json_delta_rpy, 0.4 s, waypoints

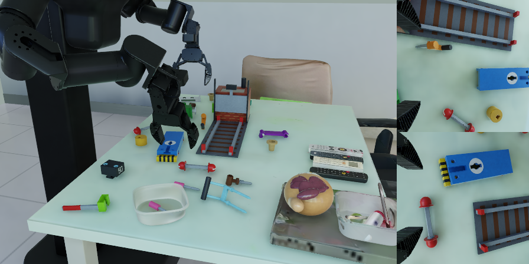R 290 -125 97, 0 42 -91, 100 -4 -1, 90. L 205 292 163, 5 -33 -94, -99 -17 0, 105. Camera 648 -1114 556, -26 89 -37, 96 28 0

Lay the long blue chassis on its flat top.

{"right": {"position": {"x": -72.8, "y": 116.2, "z": -43.8}, "rotation": {"roll": 4.1, "pitch": -0.5, "yaw": 13.6}, "grip": 0.86}, "left": {"position": {"x": -0.1, "y": 0.2, "z": -0.1}, "rotation": {"roll": 0.1, "pitch": 0.0, "yaw": -0.1}}}
